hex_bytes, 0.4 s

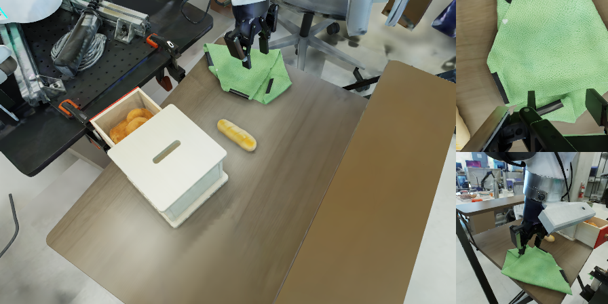R 62 496 493, 16 98 -13, 68 -1 74, 57. Camera 558, 0 89 45, 100 0 0

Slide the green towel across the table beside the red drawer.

80680380380680C7FF5CD
